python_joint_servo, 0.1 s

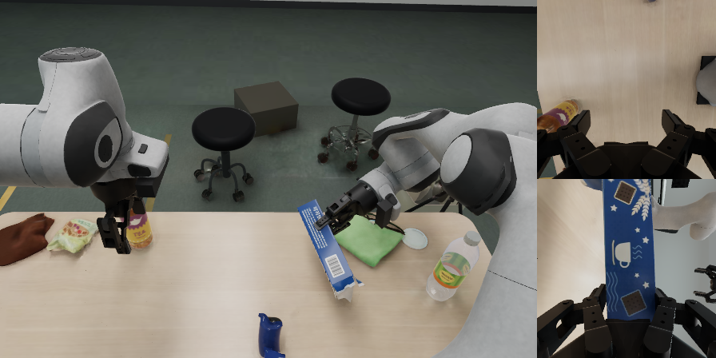R joints -24 45 18 -98 36 83 75, 486 -134 126, -55 79 -27, -22 18 96, 49. L joints -1 -41 0 -154 -1 112 45, 324 242 302, -2 -2 -100, -100 1 2, 85. Camera -98 5 839, 73 -1 -69, 2 -100 3
right.servo_j([-0.417, 0.788, 0.308, -1.703, 0.636, 1.456, 1.308])
right.gripper.move(0.049)
left.servo_j([-0.020, -0.713, 0.001, -2.690, -0.015, 1.956, 0.786])
left.gripper.move(0.085)

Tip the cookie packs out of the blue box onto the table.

right.servo_j([-0.373, 0.792, 0.250, -1.742, 0.517, 1.478, 1.359])
